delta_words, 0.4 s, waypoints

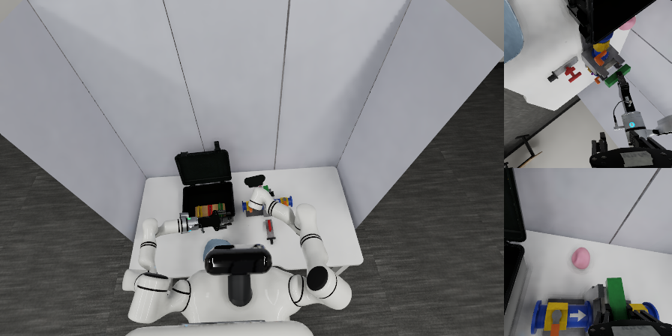R 56 1208 645, 16 84 52, 96 -25 11, 25. L -129 1106 469, 94 25 24, -6 -58 81, 43. Camera 1376, -1 83 56, 100 2 0

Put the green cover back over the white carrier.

R right 1 down 6 tipaway 0 close 25 L right 0 open 1
